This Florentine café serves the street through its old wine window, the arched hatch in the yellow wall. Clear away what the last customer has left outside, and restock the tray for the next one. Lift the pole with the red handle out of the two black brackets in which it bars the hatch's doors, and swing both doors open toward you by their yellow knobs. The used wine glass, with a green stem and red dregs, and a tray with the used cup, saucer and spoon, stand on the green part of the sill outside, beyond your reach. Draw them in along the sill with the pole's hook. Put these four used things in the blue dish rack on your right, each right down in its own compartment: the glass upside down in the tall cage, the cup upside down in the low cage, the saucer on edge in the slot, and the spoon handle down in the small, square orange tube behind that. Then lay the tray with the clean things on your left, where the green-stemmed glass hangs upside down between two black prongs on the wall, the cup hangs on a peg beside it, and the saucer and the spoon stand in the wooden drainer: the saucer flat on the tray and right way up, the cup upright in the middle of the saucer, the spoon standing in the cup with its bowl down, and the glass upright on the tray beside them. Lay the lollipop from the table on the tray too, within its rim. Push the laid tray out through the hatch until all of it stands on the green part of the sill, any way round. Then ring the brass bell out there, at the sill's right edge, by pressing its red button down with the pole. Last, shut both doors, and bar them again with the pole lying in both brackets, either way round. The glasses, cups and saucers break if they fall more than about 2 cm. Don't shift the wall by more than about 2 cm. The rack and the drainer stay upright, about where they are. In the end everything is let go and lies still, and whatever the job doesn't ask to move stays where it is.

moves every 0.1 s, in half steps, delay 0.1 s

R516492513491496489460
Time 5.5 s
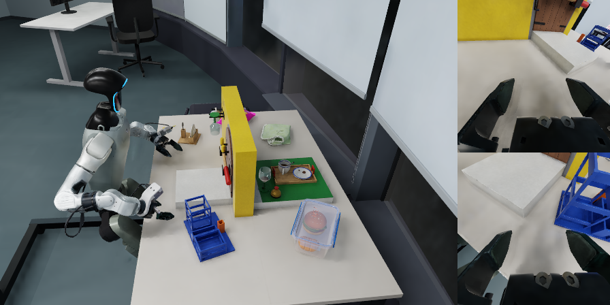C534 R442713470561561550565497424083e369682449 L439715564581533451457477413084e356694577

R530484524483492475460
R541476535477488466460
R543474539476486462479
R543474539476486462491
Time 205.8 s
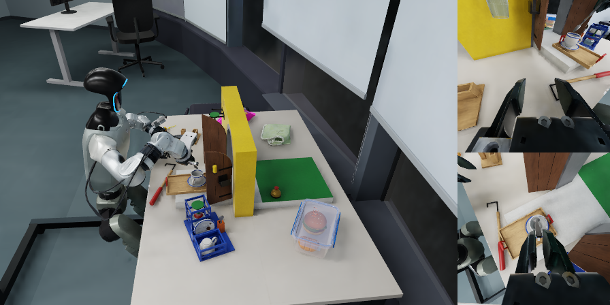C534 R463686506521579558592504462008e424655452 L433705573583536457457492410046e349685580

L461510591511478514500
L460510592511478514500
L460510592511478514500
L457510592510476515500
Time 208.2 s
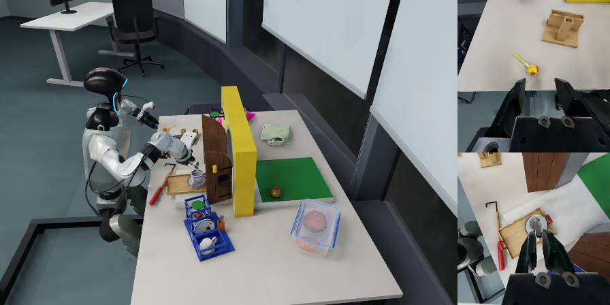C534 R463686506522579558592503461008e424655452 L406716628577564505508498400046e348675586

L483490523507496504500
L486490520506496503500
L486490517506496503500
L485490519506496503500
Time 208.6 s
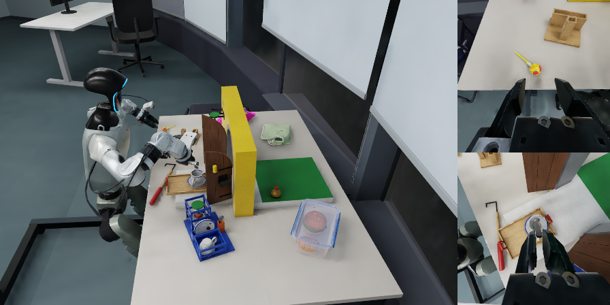C534 R463686506522579558592503461008e424655452 L406716629576564505508498400046e348675586

L485490519507496504500
L487494513506496503500
L493496507
L497496503
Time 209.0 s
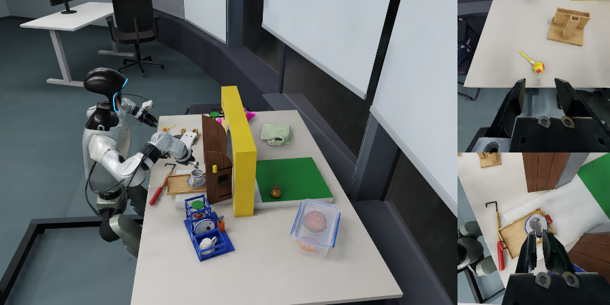C534 R463686506522579558592503461008e424655452 L404715630576565507510500400046e348675586

L499498501
hold
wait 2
R499514499499506499492 L518514498500496503500
R499526499500510497492 L533526498500492503500
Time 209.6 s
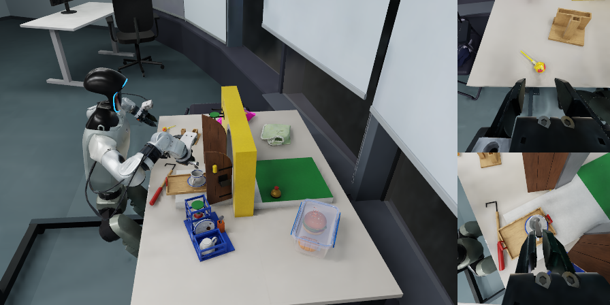C534 R464686505524579557592501460008e424655451 L404715631575565509511501401046e348675586

R494528500501510499492 L534530497499494504500
R493528504 L527526496499496504500
R494528506 L520522497
R496528507 L520520497499496501500
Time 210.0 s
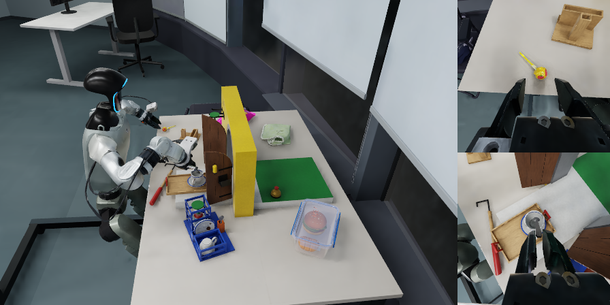C534 R464692504527579556589501455008e422658450 L410719631574566511514501401046e350677587

R496524507 L517516497
R499522504 L514514497
R496518504 L510510496
R497516503 L511510497
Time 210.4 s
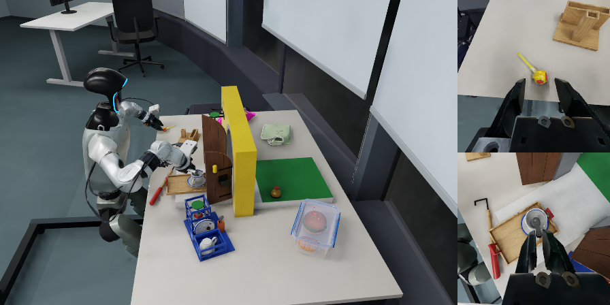C534 R464695505527578556590501456008e422660450 L412721631574567512516501401046e352679588

R496518504 L513510498
R496520504 L514514500
R497516506 L509512503
R499510504500498500514 L504508501
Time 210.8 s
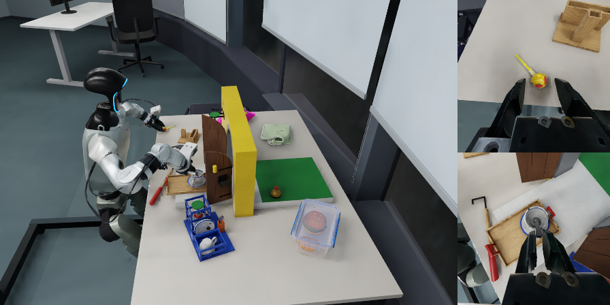C534 R464697505527578556590501456008e422661450 L414723631574567512516500401046e353679588

R497506503499498501514
R496506501500498503511 L504502499
R494506503 L504502499
R497504503
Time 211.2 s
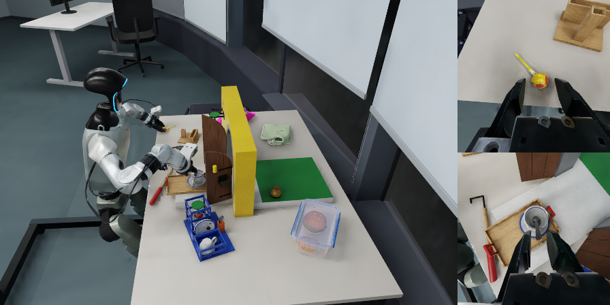C534 R464698505527578556590501456021e422661450 L414723631573567512516501401046e353680588

R497502503
hold
L500500500501500501460
L500498500501500501460
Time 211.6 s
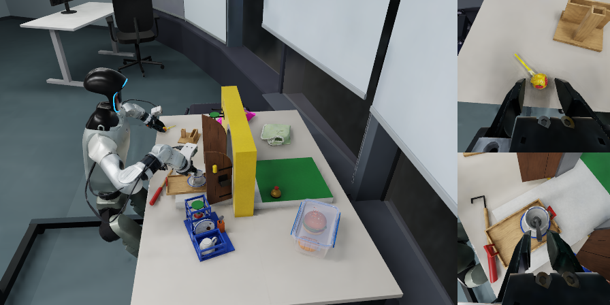C534 R464698505526578556590501456021e422661450 L414723631573567512516501401033e354680588

L501498499500500500467
L500500497500500500476
L499500499500500500476
L500500500500500500476
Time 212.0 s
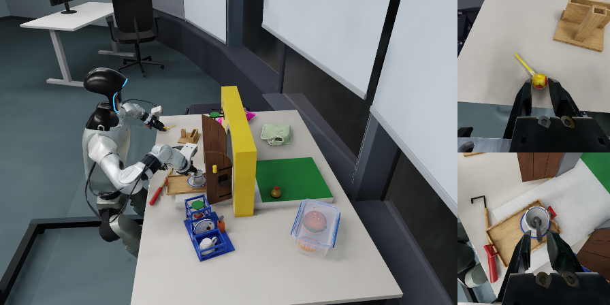C534 R464698505526578556590501456021e422661450 L414723631573567512516501401024e353680588

hold
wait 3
R496484487 L499472499
R488468475 L500444497
R467466462507500496517 L503438469493512496490
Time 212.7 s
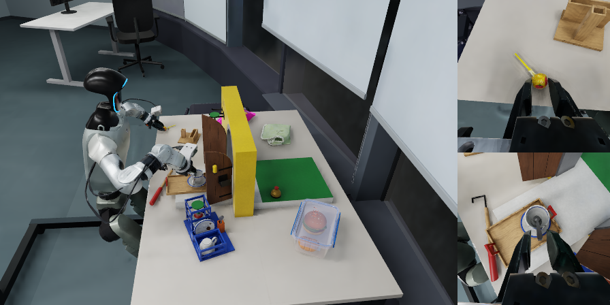C534 R463696503526579556590501456021e418660448 L413720631572569513516502401024e352678588

R449474461515500490517 L508448443487524493490
R438500478524496484509 L504472431486530492490
R441512503530492479500 L504486433486528492490
R445518516534492474500 L504494436487526490490
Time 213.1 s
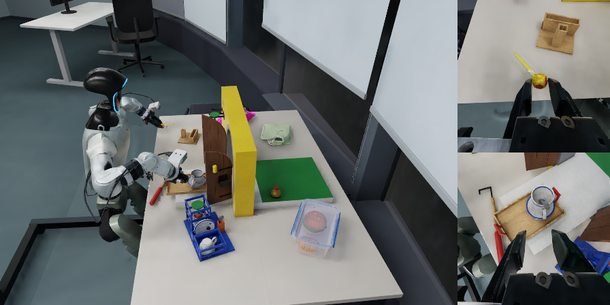C534 R451700495528574562589505455037e406656441 L413714622574567498502495400024e349674588

R470502516524494476500 L504496453490520493490
R472500512521492476500 L504498450491520497490
R462512505520490480500 L507496445491524497490
R441532492520490486500 L509496433491528497490
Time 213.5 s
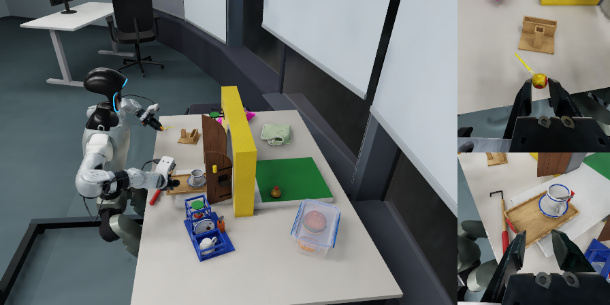C534 R443705495532562571590504456037e396654439 L413714613574565486489491401024e348674586

R463514497517492486500 L508498449493520496490
R460512489510488493500e477502497 L511496446494520497490
R445518479504484504500e482492499 L516496438496524499490
R430526471501480510500 L519494426497530500490
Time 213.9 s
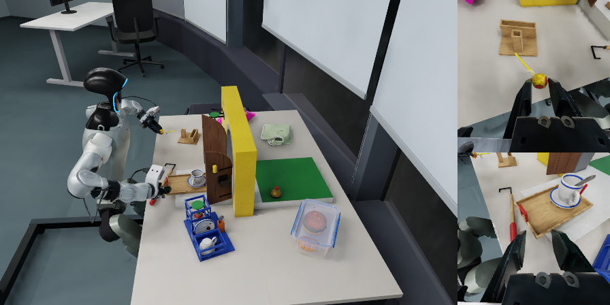C534 R435709493530556577592504461037e391654438 L416713604573564474476489404024e347673586

R438524481499478499500 L526492422499532501490
R442528491497478489500 L529490419501532504490
R445530496496480484500 L529490425501528504490
R459522499497488492500 L532490422503528503490
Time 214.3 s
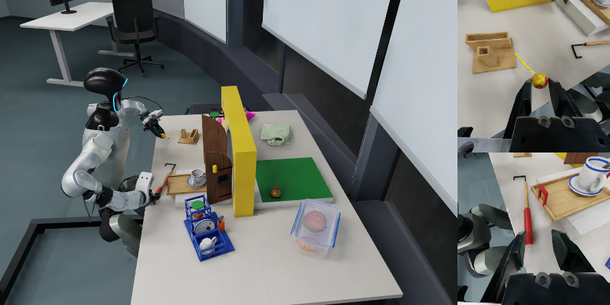C534 R426713490523556579596499472037e388654438 L420712591565566462458490410024e349672589

R475512500499494499500 L535490422503528503490
R484504502 L533490423503528503490
R487504502 L530492423501528504490
R489504500 L528492421501528504490
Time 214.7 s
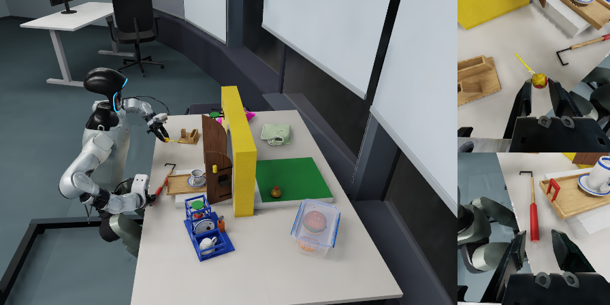C534 R424714490523557579597497475037e386655438 L427709579557568454443493418024e356671594

R490504501 L525492423501528504490
R490504501 L522494423500528503490
R493502501 L522494421499530504490
R496500501 L519496423499528504490
